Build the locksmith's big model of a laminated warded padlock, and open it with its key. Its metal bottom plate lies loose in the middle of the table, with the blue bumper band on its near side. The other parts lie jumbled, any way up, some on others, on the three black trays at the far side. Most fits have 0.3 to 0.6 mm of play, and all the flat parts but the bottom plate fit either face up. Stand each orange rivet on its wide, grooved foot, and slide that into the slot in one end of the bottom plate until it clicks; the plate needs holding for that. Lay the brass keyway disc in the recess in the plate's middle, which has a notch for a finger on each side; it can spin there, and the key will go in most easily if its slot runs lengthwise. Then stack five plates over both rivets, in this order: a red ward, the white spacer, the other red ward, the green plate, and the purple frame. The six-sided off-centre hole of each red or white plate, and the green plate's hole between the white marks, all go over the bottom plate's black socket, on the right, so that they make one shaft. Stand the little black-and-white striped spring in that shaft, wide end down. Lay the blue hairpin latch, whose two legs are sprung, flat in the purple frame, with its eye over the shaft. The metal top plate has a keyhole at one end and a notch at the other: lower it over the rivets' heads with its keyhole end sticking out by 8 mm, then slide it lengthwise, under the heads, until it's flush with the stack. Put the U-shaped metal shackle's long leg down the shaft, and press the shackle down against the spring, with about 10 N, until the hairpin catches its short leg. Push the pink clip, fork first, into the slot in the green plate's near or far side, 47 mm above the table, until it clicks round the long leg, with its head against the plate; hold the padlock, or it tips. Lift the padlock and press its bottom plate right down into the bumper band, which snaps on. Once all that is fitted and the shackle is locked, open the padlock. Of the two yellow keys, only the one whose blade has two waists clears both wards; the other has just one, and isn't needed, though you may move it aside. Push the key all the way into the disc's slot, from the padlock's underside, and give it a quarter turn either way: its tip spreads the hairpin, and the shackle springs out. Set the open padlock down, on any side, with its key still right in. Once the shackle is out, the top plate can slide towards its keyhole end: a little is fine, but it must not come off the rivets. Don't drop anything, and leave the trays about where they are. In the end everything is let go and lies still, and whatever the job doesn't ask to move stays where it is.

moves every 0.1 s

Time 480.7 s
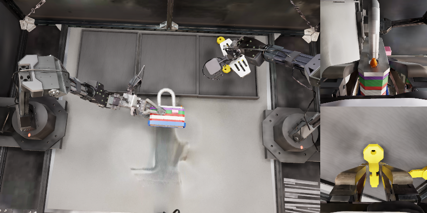C577 R570766352509599509550503413016 L503744297598502479498600500038

R505506496
R505506495
R505506495
R504504497
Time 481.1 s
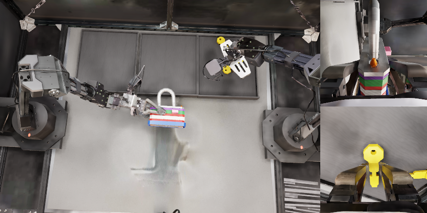C577 R571767351510599508549502413016 L503744297598502479498600500038

R502502499
hold
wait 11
R500500500500499500516
R500500500500500500516
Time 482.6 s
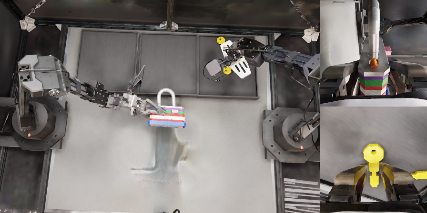C577 R571768351511599508549501413023 L503744297598502479498600500038

R500499500500500500513
hold
hold
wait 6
R500485500500504501500
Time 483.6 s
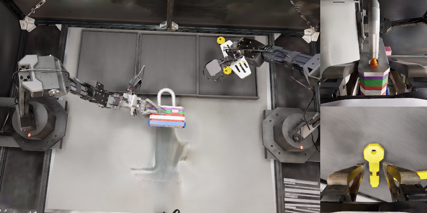C577 R571767351511599507549501413031 L503744297598502479498600500038

R499471500500508501500
R497469505500515502500
R494475510500520502500
R493484515500522502500
